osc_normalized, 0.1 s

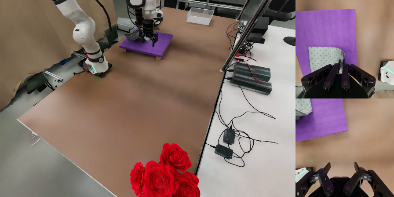R 381 -322 257, 0 0 -100, 100 -8 0, 90. L 155 -81 224, 0 -9 -100, 2 -100 9, 12. Camera 816 -1091 779, -30 50 -81, 87 49 -2

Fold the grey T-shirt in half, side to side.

[0.000, 0.000, 0.000, 0.000, 0.000, 0.000, -1.00, -0.003, 0.099, 0.054, -0.047, -0.013, 0.009, 1.00]
